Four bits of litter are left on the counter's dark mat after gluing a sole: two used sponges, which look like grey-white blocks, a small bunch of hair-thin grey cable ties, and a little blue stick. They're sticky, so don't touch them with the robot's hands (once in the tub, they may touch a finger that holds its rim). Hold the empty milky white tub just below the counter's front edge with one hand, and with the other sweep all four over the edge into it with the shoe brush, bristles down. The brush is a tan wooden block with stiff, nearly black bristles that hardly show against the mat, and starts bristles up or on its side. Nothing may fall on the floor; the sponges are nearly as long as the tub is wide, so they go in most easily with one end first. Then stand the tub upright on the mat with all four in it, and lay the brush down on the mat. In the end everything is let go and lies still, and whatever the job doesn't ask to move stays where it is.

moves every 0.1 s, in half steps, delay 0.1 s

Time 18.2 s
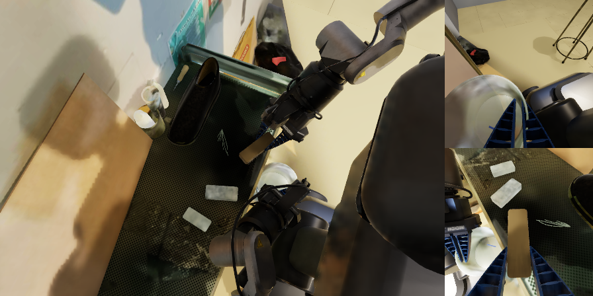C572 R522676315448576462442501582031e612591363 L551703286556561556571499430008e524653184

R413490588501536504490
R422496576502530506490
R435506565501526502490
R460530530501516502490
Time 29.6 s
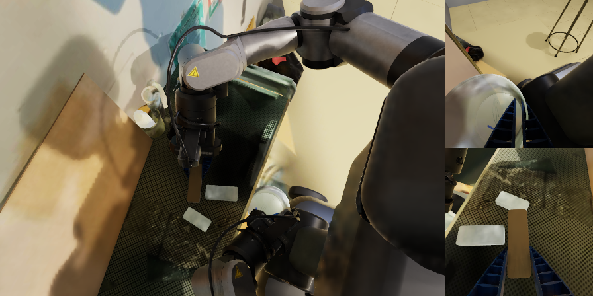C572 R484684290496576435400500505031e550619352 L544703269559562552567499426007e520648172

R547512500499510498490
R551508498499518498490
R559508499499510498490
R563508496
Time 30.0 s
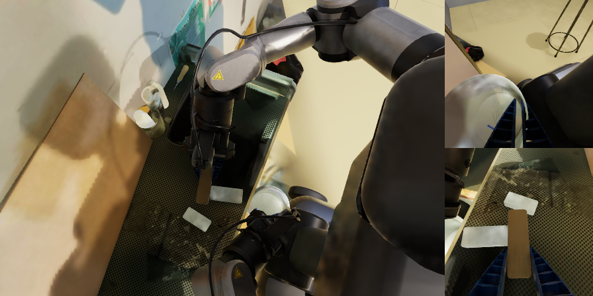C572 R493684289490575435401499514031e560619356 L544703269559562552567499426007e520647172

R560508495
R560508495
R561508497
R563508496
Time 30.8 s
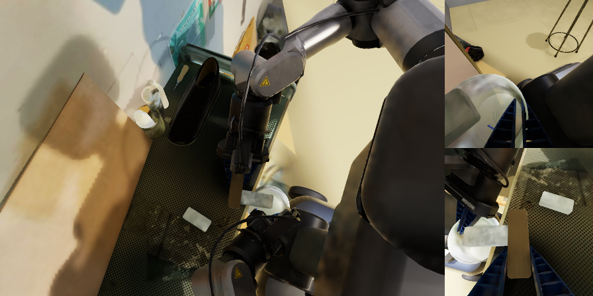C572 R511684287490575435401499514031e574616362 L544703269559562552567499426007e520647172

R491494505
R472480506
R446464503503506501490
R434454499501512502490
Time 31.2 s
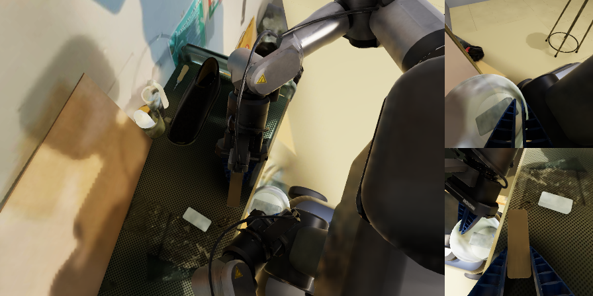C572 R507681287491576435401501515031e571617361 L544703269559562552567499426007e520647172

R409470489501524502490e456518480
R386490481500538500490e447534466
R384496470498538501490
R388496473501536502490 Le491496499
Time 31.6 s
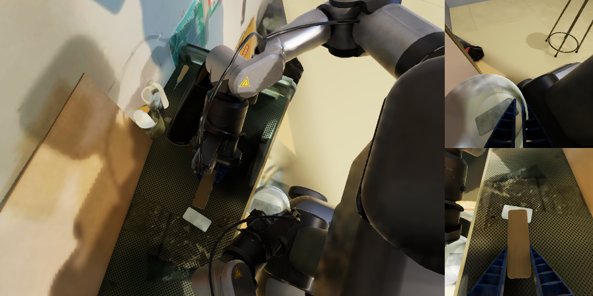C572 R489677285478576439406501535031e563619357 L544703269559562552567499426007e520647172

R418500479501528502490 Le489496500
R445498484501516502490
R474502495500508500490
R492500496
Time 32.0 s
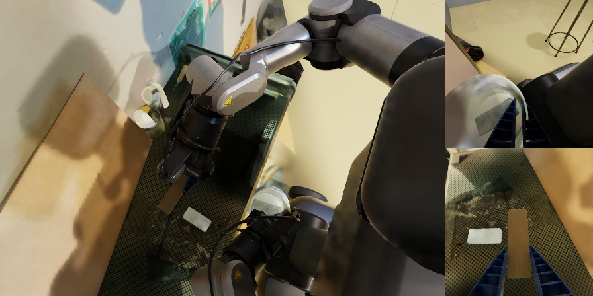C572 R473677281467575443414500551031e554622352 L544703269559562552567499426007e519647171

hold
hold
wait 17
R503522497 L490500478500502500493
R509542495 L481500454500506500493
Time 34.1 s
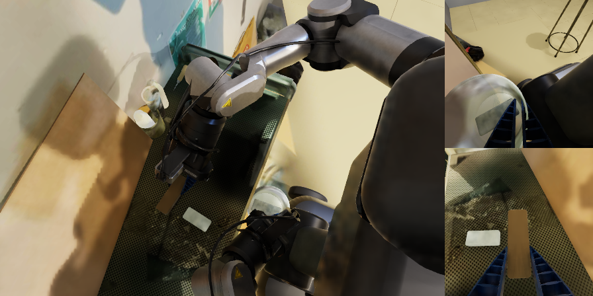C572 R473678281466575444414500551031e554622352 L544703268559562552567499425007e519646170

R529544485 L468502420500508500493
R540534476 L460502399500510500493
R554516467 L457504396497508499493
R560508467 L459504406497508499494
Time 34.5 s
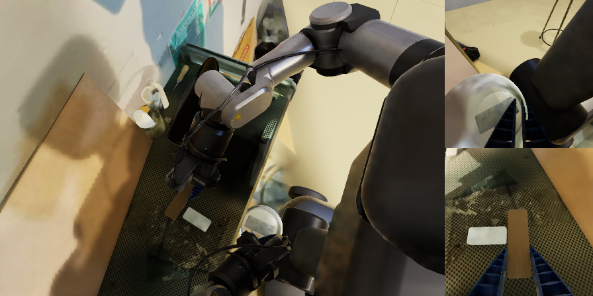C572 R478684278465575444415499552031e558626351 L537702252562561549561500421007e516640161

R569508462 L466502427497506499494
R569508462 L473502444497504499494e478466476
R571508463 L487502471e478474487
R571508463 L496502489
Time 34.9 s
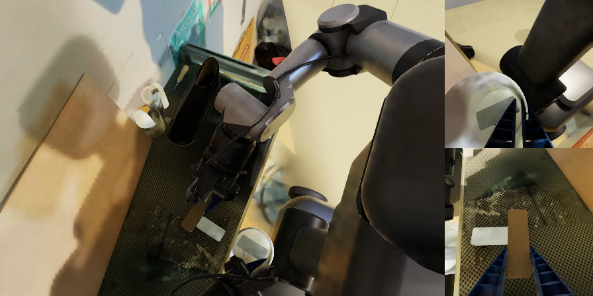C572 R489684271464575444415499552031e564628352 L530703238564561546558500419007e514633155

R570508463e536528487
R570508463e537530484
R562508466
R557508470
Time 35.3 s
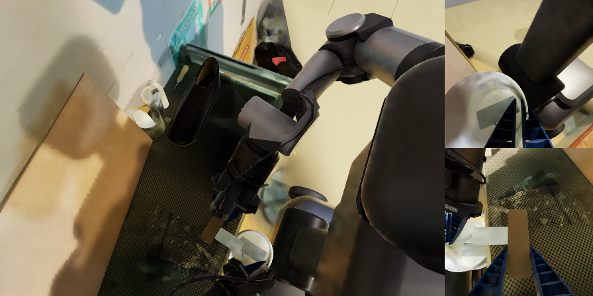C572 R500684264464575444415498552031e570632350 L530703238564562545558500419007e512632154

R536508482 Le489492500
R519508493 Le489492500
R493492509
R475476520
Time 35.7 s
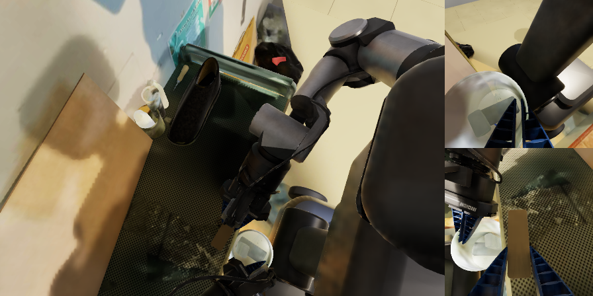C572 R506684261467575443414501551031e572633350 L530703238564561545558499419007e511631154

R462462525
R465456521
R479472512
R489490506
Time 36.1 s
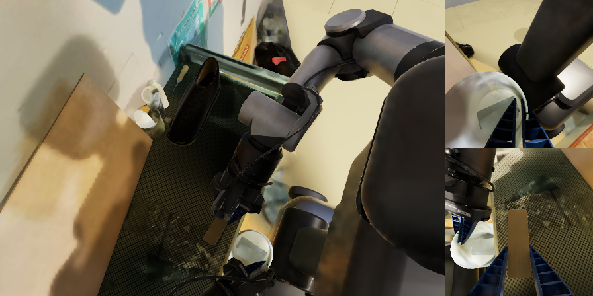C572 R500677265466575443414500551031e568630352 L530703238565561545558499419007e511630154

hold
hold
R502500523502498499490 L509498501495500508494
R505500543502496499490 L518494504489500517494
R508502572500494500490 L520460503493502515494
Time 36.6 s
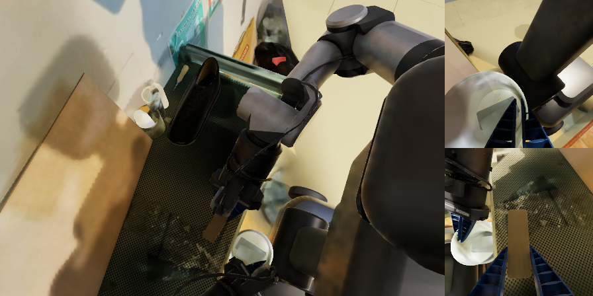C572 R501677267468576443413500550031e569628354 L530703238561566544559499419006e511629153

R511504588500492500490 L517430500496504508494
R510506601502494499490 L510414498499506503495
R511504598502494499490 L504406499500508500495
R513506598502494499490 L502404499501508497495
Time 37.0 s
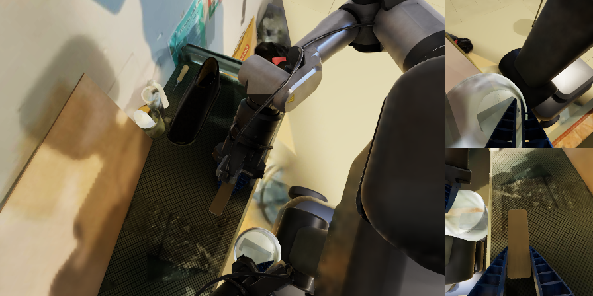C572 R504677284472575441410500543031e577618361 L533688239559570541557499418006e508623150

R512506596502494499490e542472514 L502404499502508499495
R508512574502496499490e529490504 L485422510500498500495
R505518549 L469438520501488502495
R505524524 L443470536501474502495
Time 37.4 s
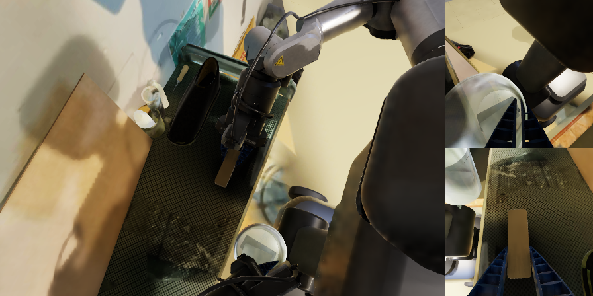C572 R506679300475576440408500539031e584612364 L532670240560568541557499418006e503616150

R502530512 L428492548501464502495e492490501
R503530501 L420502553499458503495e493498505
R504530499 L421504551500460504495
R502518499 L421502553501462504495
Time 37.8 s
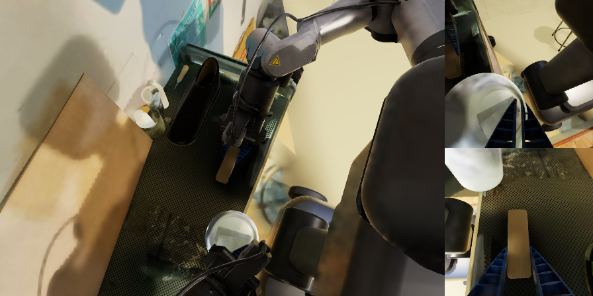C572 R506684302475576440408500539031e585614364 L517668250546569555577500436006e501614150

R502508499 L423502552501462502495
R502504499 L447510537501474502495
R502504499 L473518521501486502495
R502504499 L492526507500494500495
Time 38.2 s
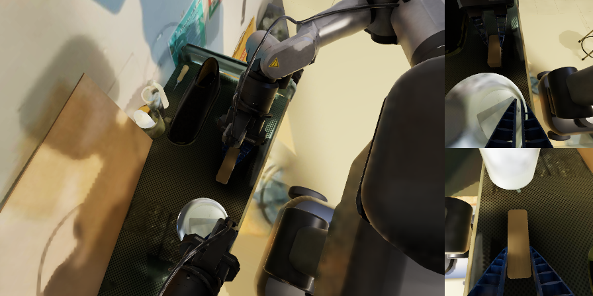C572 R506685302475576440408500539031e585615363 L503670259531570565589502455006e500617153

R502504499 L501528502
R502504499500498500522 L506520498499500498514
R502504499500498500522 L504508499499500498509
R502502499499500498518 L503506497497500499505
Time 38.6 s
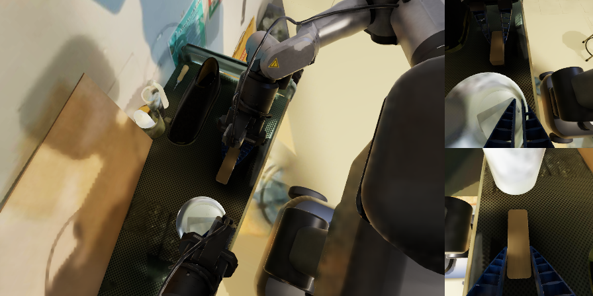C572 R506685302475576440408500539041e585615363 L502673260529569566590503457011e500619153

L505504496
L506502498
L504502499
L503504497
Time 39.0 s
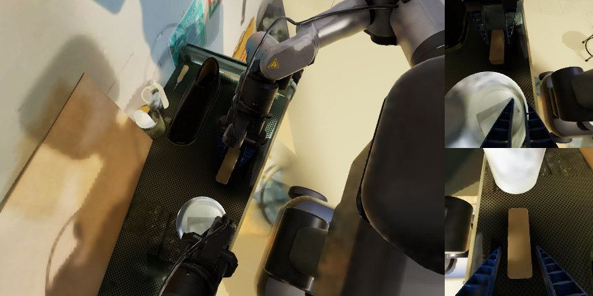C572 R506686302475576440408500538051e585615363 L502673260529570565590502457014e500619153

R505480513 L501490487499500498505
R509462524 L499476475499500498505
R513444540 L495464463500500500510
R517432547 L494460462498500501507
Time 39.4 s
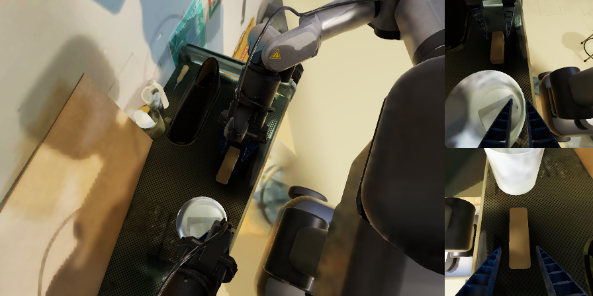C572 R508679306476576439408501539051e587610365 L502668256530569566590502457021e501615150

R514442544 L494466466498500501508
R511456534 L498472471498500501505
R508478516 L501488480
R502494506e506504498 L501498491
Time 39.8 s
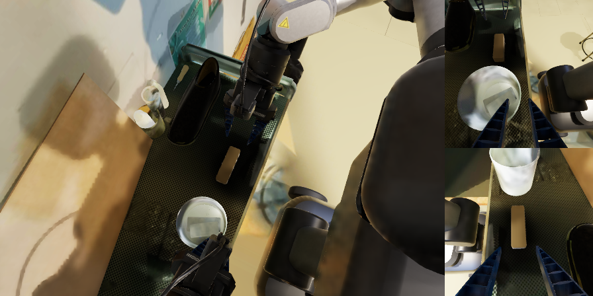C572 R510670312475576440408501539051e591602367 L500662252529570566590502457029e502608146

Re503510497 L503502497
L503502497
L503502497
L503502497
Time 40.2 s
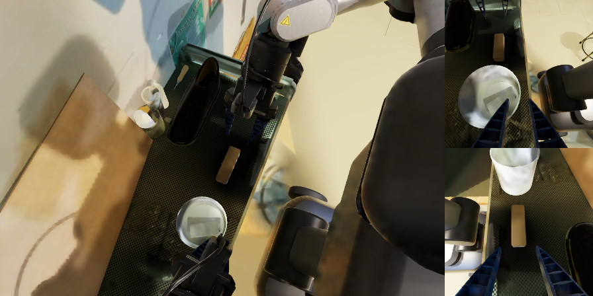C572 R511670313475576440408501539051e591602367 L500662251529570566590502457029e502607146

L503504497
L503504497
hold
hold
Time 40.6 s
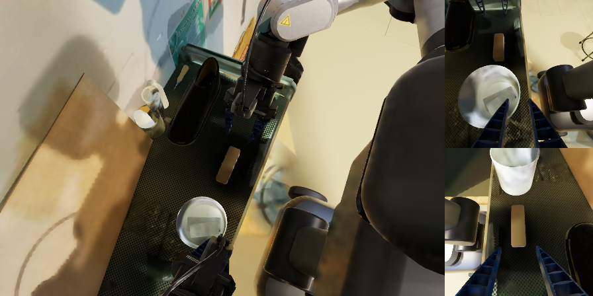C572 R511670313475576440408501539051e591602367 L500662251529570566590502457029e502607146

hold
hold
hold
hold
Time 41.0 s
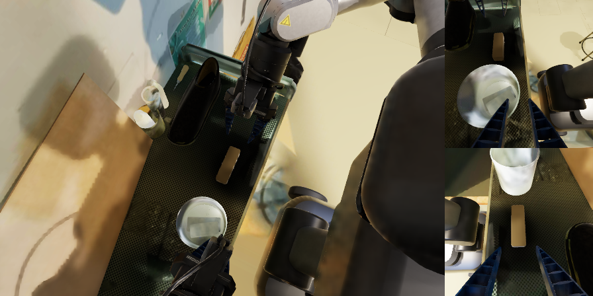C572 R511670313475576440408501539051e591602367 L500662251529570565590502457029e503607146

hold
hold
hold
hold
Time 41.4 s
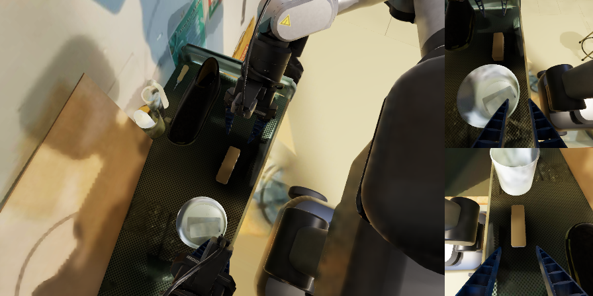C572 R511670313475576440408501539051e591602367 L501662251529570565590502457029e503607146

done
